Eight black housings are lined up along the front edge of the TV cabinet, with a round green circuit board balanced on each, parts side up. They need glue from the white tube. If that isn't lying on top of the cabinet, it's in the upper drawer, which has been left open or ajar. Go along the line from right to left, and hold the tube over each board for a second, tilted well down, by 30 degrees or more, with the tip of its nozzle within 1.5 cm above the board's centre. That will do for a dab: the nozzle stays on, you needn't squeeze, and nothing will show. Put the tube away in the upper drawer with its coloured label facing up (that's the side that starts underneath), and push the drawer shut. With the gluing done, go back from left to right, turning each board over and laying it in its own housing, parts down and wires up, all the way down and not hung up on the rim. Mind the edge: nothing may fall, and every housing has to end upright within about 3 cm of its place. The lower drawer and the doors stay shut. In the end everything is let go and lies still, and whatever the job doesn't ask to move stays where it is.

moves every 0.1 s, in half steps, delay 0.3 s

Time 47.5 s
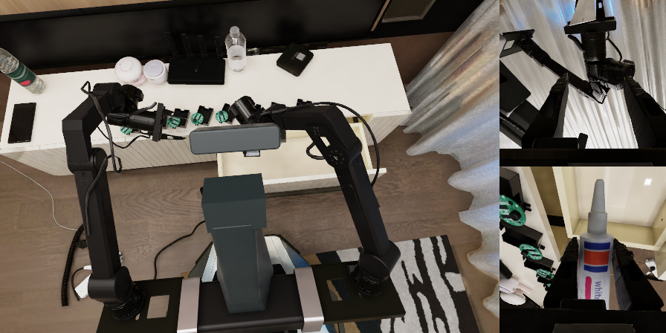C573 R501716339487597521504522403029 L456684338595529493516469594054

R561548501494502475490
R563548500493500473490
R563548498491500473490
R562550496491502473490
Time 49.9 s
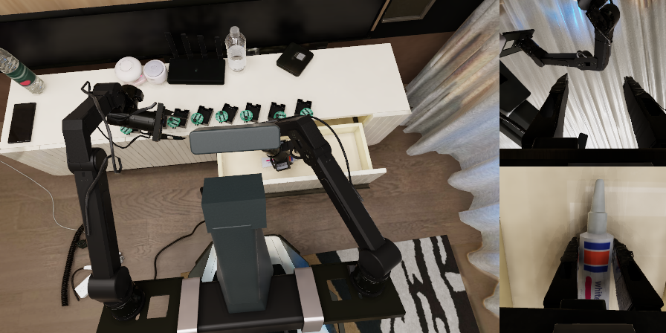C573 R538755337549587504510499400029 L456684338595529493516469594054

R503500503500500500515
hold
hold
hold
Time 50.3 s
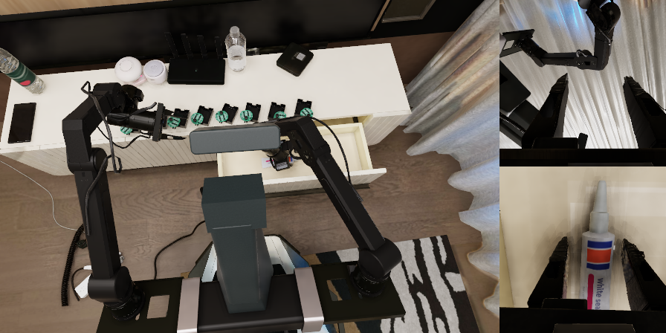C573 R538755338549587505510500400046 L456684338595529493516469594054

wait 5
R500478500 L485508505511504513500
R500454500 L471516508519510525500
R501430502499496503460 L466514511522510529500
R503416503499492504460 L468512513519508525500
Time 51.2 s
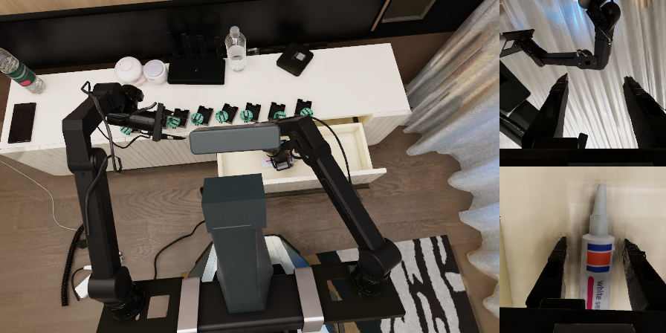C573 R539755338550587504510499401047 L456684337595530493517469593054

R503422501499492504467 L476510510515506520500
R511432496492482509486 L472512509516506524500
R524440490487470511500 L466516511520508529500
R536442482487468513500 L462514513525510532500
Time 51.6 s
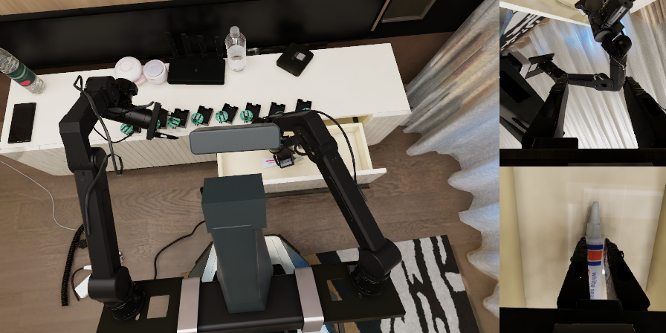C573 R541745338550587504513498401007 L450687339588547492529461587054

R541440482489470512500 L463512514527510531500
R543440477491470511500 L463512514525510532500
R542444474492468513500 L462514513523510532500
R543446465492468513500 L462514513525510532500
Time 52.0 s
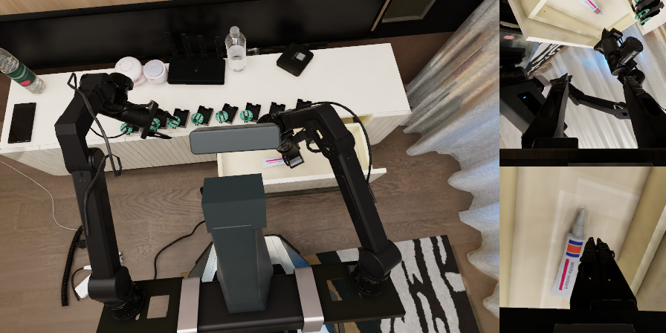C573 R545736335543590505535488407000 L444691340576565494543457579054

R544448460494468513500 L463514510525510532500
R542450455496468512500 L463514510523510530500
R541454451496468514500 L465514509523512530500
R541458446498466513500 L463514510523512532500
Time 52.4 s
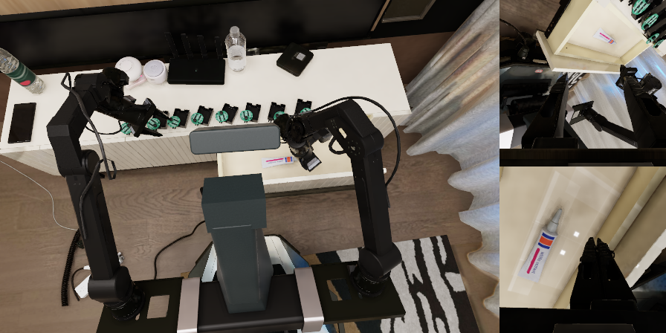C573 R552727328534594506558484420000 L436694343559581502559456568054

R542460442499466511500 L465514509523510530500
R538462437499468511500 L467512509523510530500
R536466436499468511500 L467514509523510530500
R525476460503480508500 L482508504514508518500
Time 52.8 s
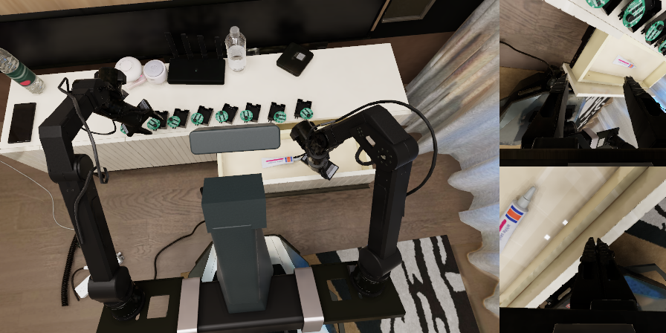C573 R559721318524597509578486439000 L428698345539591512573461556054

R518496473504480505500 L482508504514508518500
R511516477504470507500 L471512508520510527500
R511536475503466508500 L465514509523510530500
R510548480502464506500 L466514507523510530500
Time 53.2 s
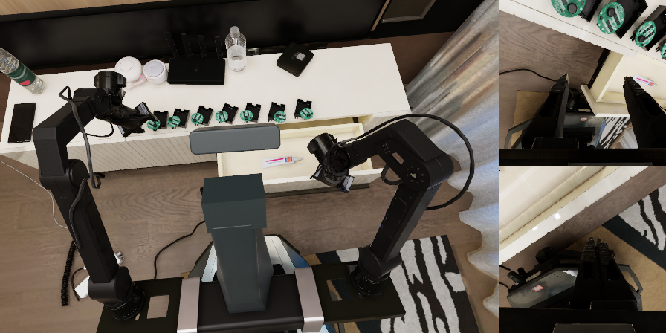C573 R565717308516598512590490457000 L422700347524595522582468547054

R507558489501464504500 L466516507521510531500
R506568487499466503500 L466516507521510531500
R505572490499466503500 L467516509523510530500
R506574492499464503500 L466516507523512530500
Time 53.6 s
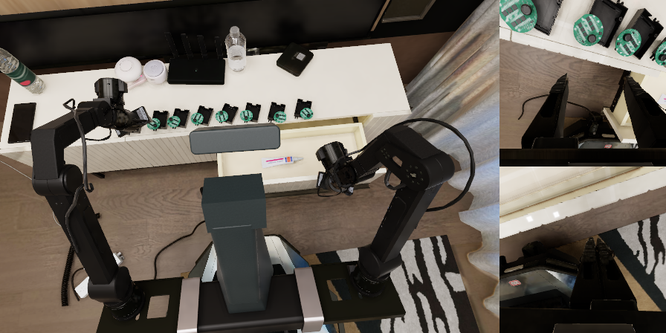C573 R565723307507598519598497482000 L415703350505593536591481537054

R505554509496478501500 L466516505523510530500
R506536523494492500500 L464516506523510532500
R499516540500496500500 L464516506521510533500
R496506546 L464518506521508531500
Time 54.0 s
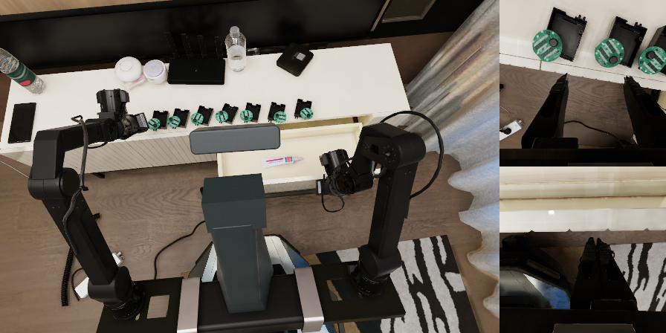C573 R565734307498597522600500507000 L408706352489586550596496527054

R495502554506500500500 L462522506521508531500
R492498577513502502500 L461524504521508531500
R487494601520502502500 L463522502520508529500
R485492614522502503500 L465520501518508528500
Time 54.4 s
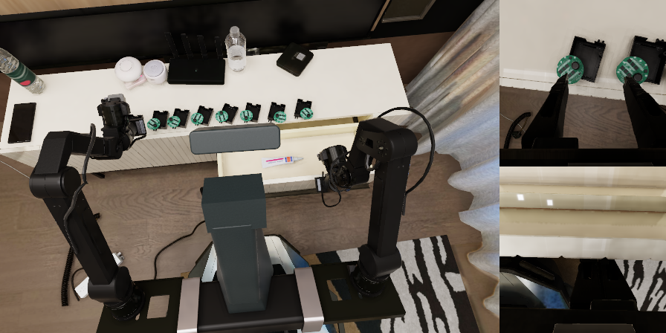C573 R566738311498598517599500511000 L402708355476572565597514520054

R488492597520502504500 L473516501513504519500
R488492592520502504500 L485512499492516534500
R490494590518502503500 L493504498476528554500
R490496592516502503500 L498500501474530555500
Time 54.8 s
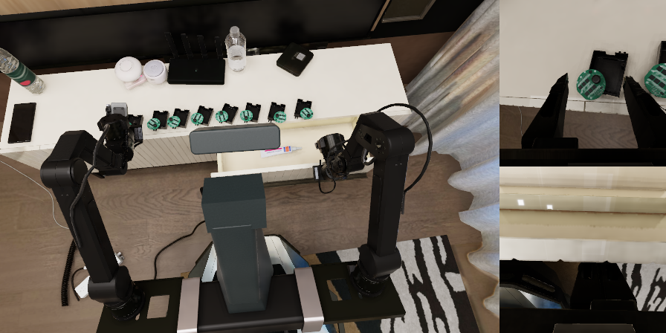C573 R564739323498598522599499511000 L395711356468556576594530517054

R489494601518502503500 L503500501468532557500
R488492603518500503500 L501498504464536563500
R490494590518500503500 L503498503471530552500
R491494587518502503500 L501496504466534557500
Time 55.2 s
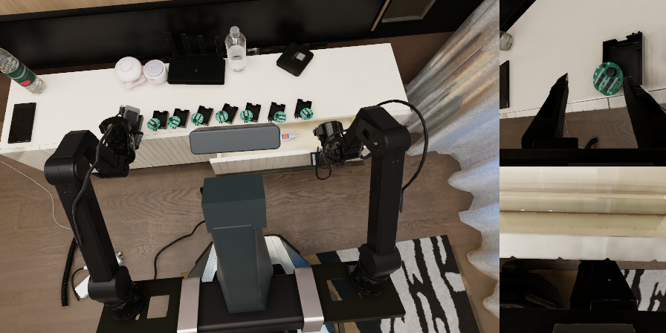C573 R563739336497596528599500510000 L393712355462555574577564492054

R491494581515502501500 L501498504458542564500
R492494564511500503500 L503498503472528543500
R492494558511500503500 L501496504469530546500
R494494551509500501500 L501498504456538559500
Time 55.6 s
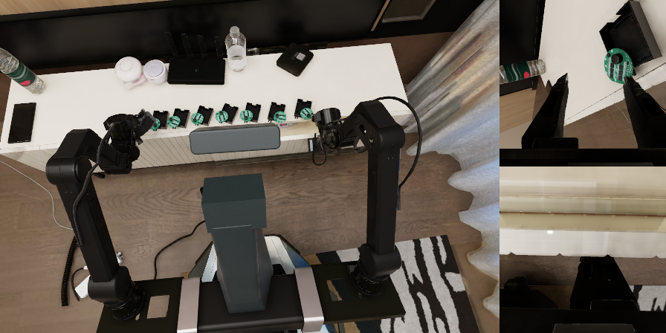C573 R562739349497594534599500510000 L393712355456556570536582456054

R495494544509500501500 L503498503468528542500
R495494542511502503500 L504496505464532545500
R495494537509502501500 L501496502449544563500
R495494531509500501500 L501498504467528540500
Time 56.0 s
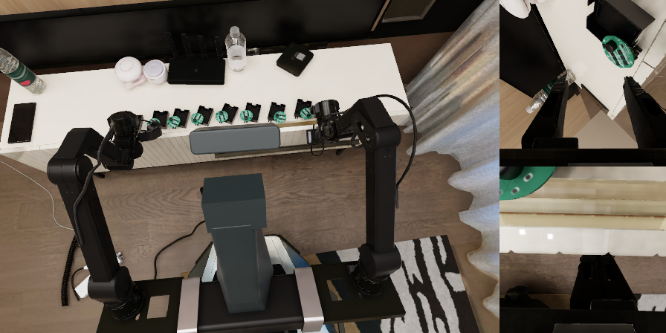C573 R561738357497593537599499511000 L393713355451558566494573432054

R495492525507500502500 L501498504464530539500
R497492518507500502500 L501498502445544558500
R497492516507500502500 L501506502459530543500
R497494516507500502500 L502510506484512516500
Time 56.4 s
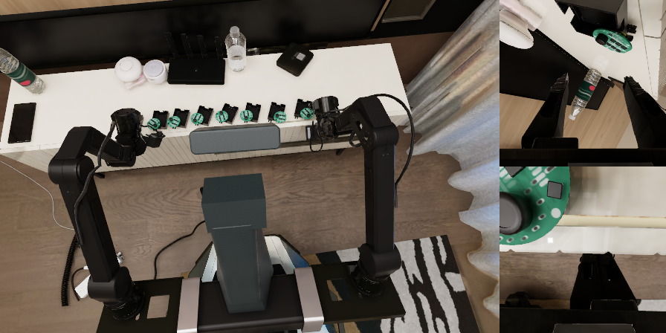C573 R561738361496592539599500510000 L393712355447558562454542422054

R499494515 L499514504490504509500
R498494513 L497514505490504509500
R499496509 L499516504490504509500
R498496507 L499514503490504509500
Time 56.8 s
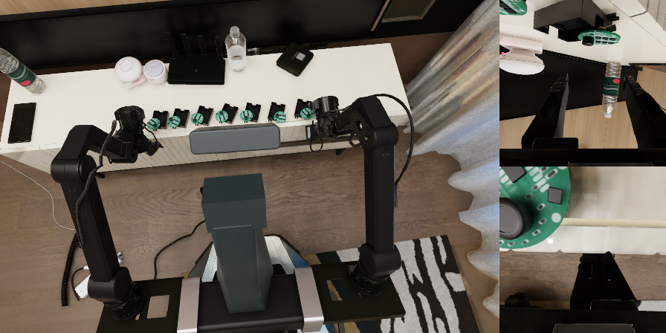C573 R560738361496592539599500511000 L393713355444559558434511425054

R498496507 L501510502493504504500
R498496507 L501504502
R498496507
R498496507
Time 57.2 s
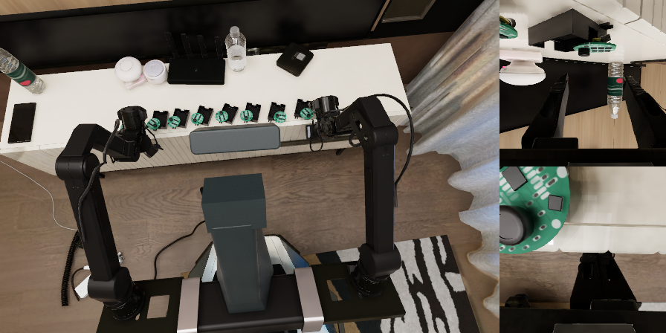C573 R560738362496592540599500511000 L392716355441559556432501427054

R498496507
R498496507
R498496507
R498496507
R498496507
R501488489 L497516505
R501482472 L494532508
R493456466513496502540 L492542509
R484438463523492505540 L490540508
R475428464527488506540 L490530508
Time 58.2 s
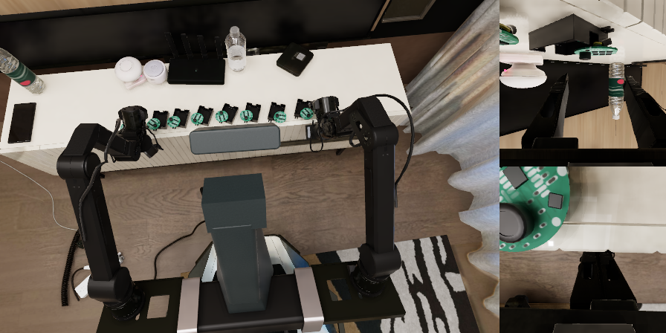C573 R560738362496591542599500510000 L392717356442559556431500427054

R469424470530486507524 L492522507
R478452478518490504511 L495510504
R480454477518490504500 L497502503
R476446478525488505500 L499498503
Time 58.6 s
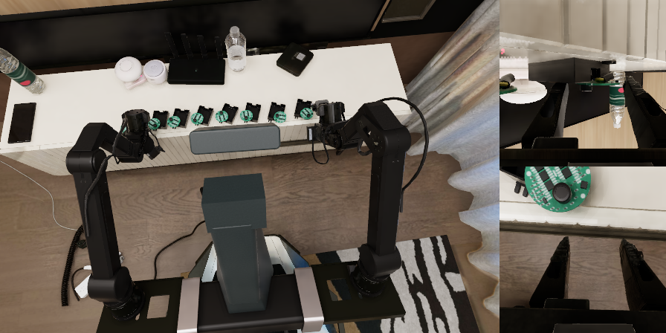C573 R558726359490581558599501515047 L391725357442560555431500428054

R470436474529486505500 L499498503503498501481
R468430475532486506500 L499498503503500501481
R480460477516490503500 L499498503502500499489
R491492480 L498484501502500499494
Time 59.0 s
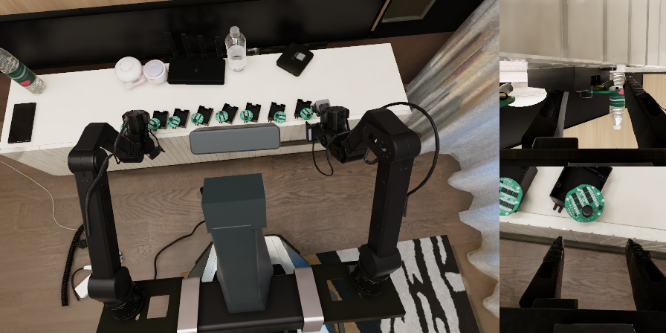C573 R555716358485570570598500521054 L391726358442560555431500427054

R496510482494498500500 L497468499500500500494
R497512484494498500500 L502456506508506493494
R497512484493498498500 L506452513516514486504
R498512486493498498500 L501470508512510492500
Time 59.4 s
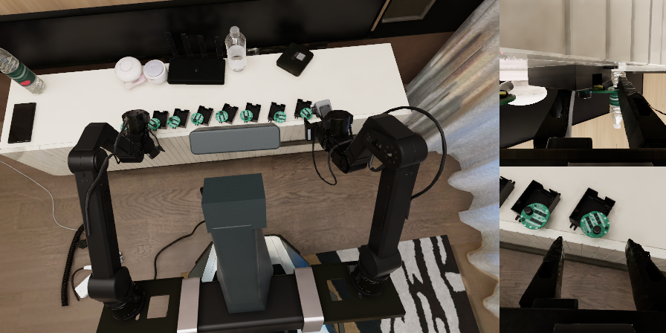C573 R551706357479557580597499526054 L391725358442559556431500428041

R497508491 L500480506511510490500
R497506492 L508482512516518484500
R499502496 L504478511518518484500
L501476510516514486500
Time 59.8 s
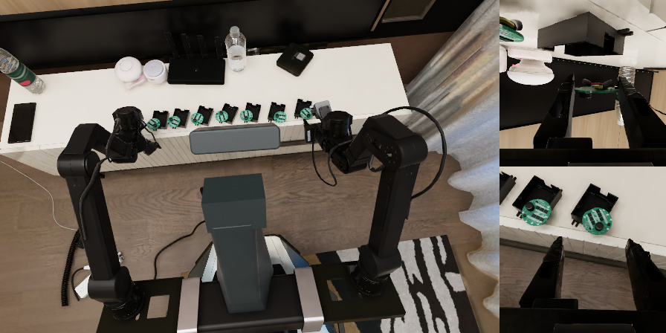C573 R551707356478558579596500527054 L392718360451558564426511434041

L501482508513510489500
L503486508511510490500
L503486508511512490500
L501484508511510490500
